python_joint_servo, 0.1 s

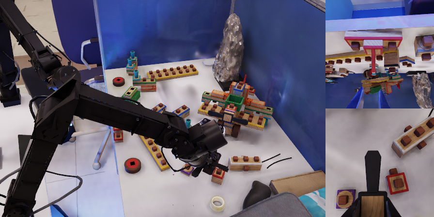R joints -13 117 88 -29 -24 -36, 503 -335 83, 52 31 -79, 51 -86 0, 31. L joints -58 102 64 -14 -33 148, 292 -30 102, 68 -20 -70, 28 96 0, 19. Camera 161 -819 740, 31 71 -63, 92 -40 0
right.servo_j([-0.227, 2.044, 1.529, -0.502, -0.423, -0.626])
right.gripper.move(0.031)
left.servo_j([-1.015, 1.776, 1.119, -0.252, -0.584, 2.586])
left.gripper.move(0.019)

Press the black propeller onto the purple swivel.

right.servo_j([-0.197, 2.009, 1.433, -0.431, -0.408, -0.602])
right.gripper.move(0.000)
left.gripper.move(0.020)
